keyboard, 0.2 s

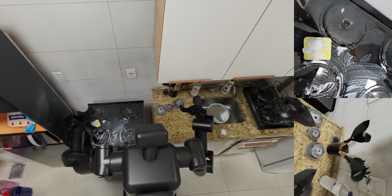R 299 1201 691, -28 59 76, 94 0 34, 103. L -465 1385 592, 30 94 16, 49 0 -87, 87. Camera 1421, -1 85 52, 100 1 0

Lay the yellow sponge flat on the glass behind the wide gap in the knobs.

L> d3 f12 w2 x1
